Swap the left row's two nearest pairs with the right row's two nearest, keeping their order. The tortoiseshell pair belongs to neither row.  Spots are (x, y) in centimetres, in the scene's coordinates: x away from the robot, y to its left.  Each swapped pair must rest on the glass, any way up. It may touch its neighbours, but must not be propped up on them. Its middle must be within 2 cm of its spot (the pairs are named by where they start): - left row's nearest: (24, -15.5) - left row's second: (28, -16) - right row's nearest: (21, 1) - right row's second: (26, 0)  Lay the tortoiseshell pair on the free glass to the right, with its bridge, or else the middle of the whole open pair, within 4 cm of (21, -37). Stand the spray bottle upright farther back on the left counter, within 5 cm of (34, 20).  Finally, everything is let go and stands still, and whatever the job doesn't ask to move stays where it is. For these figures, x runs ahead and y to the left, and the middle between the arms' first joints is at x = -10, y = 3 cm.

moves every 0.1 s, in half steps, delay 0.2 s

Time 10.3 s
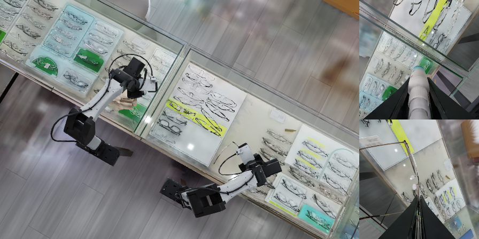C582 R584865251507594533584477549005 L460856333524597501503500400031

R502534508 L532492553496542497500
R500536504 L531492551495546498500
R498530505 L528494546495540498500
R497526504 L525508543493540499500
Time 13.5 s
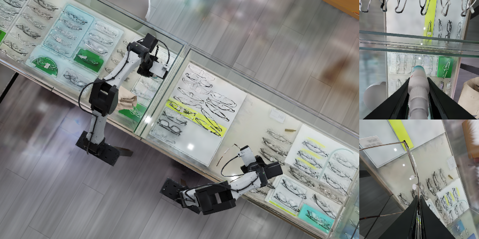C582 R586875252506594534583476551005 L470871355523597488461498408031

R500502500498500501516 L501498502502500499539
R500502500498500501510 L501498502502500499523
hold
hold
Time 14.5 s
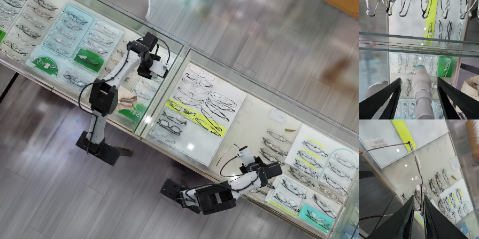C582 R583873250502595532583480551020 L472865357524597491461501408069

R453442540500490500500 L565438439491500505500
R437470553497486508500 L562470432487496509500
R434482555497488511500 L545496425483492506495
R436482555497490508500 L533512420482488505495
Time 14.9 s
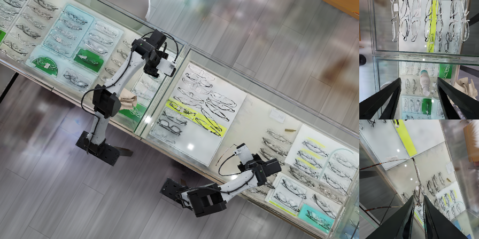C582 R577864256500595532579480558020 L484850352527596493458505409069

R437480557499492507500 L522518412480484501492
R454480542500496504500 L520496438491486496493
R456480541500496504500 L525478444498486488492
R451478545500496504500 L528476441499486485492
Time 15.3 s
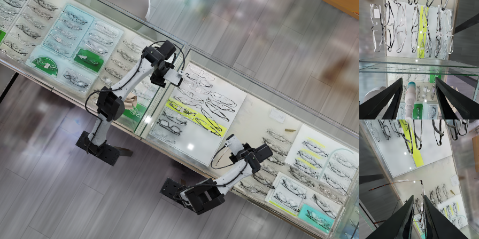C582 R566865266491595530574486566020 L487856338521596482462491408060

R443478559498492505500 L525488426495484487492
R456478550500494504500 L525490440498488488492
R460478550500496504500 L528494441497488486492
R456484550499496507500 L528496441496486484492
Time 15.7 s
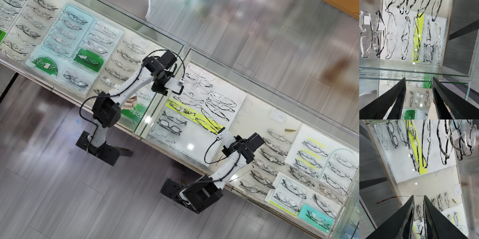C582 R556864273486595527569490571020 L489856327526594480466489407048

R450488555500494509500 L526498433494486485492
R454490551500494509500 L527492443497488486492
R463494542500498509500 L527496457498490488492
R472498537502500508500 L523504470501490488492
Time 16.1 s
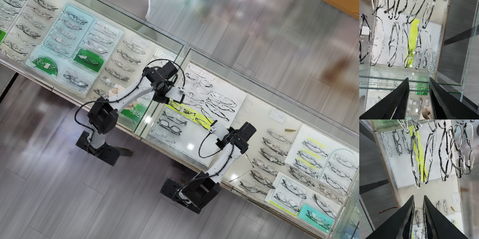C582 R549864280482595524565493576020 L491859317530593477470486406036

R473500534502500508500 L517510476500490491492
R476498533504500507500 L514508479500492491495
R483494533505502504500 L516500483502494490500
R487492531506502503500 L515496485503496489500
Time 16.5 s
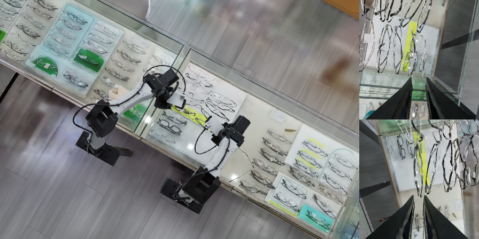C582 R544865283479595521563497577020 L492862313531592476473484405027

R490492532508502503500 L513494486504496491500
R491492530508500503500 L513494486503498492500
R491492530507500505500 L511494486503496492500
R491492530507500505500 L509494486501498493500
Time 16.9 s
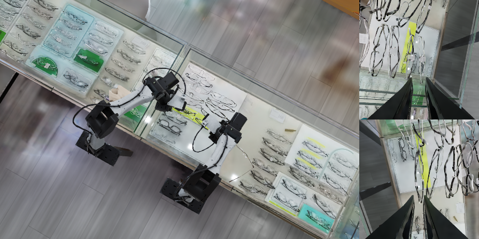C582 R542867286477595520562499578020 L493865311533591476474484405026

R496490527508502503500 L508492489502498495500
R498488522508502503500 L508486494503498494500
R499486521508504503500 L508486494503498494500
R500486518508504503500 L505486493
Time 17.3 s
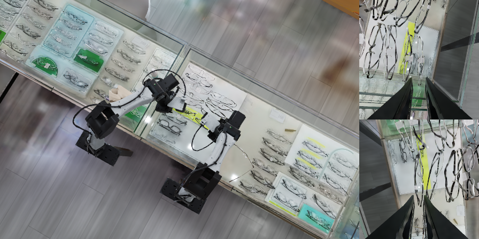C582 R540867287476595519561499579020 L494866310534591475474484405026

R500488518508504503500 L505484493
R500486518508502503500 L503484494
R501488515507502501500 L504486495
R502490512 L504492498
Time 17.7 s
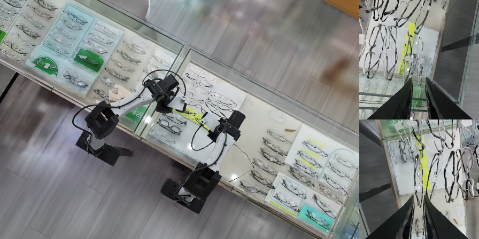C582 R540867288476595521562499578020 L494865309535590476475485404026

R501496506
R499496503
hold
hold
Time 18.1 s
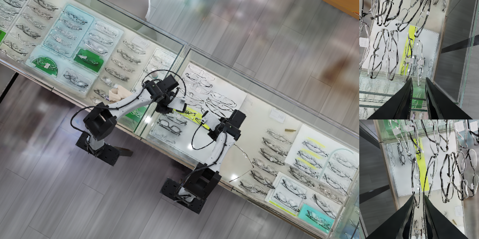C582 R540866289475594523563497578020 L494864309537590477475486404026

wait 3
R503514501 L501516502
R504526503500504500500 L504528503498498501500
R501532502 L504532503
R498540496 L503536501
R494546489495502503500 L503540501
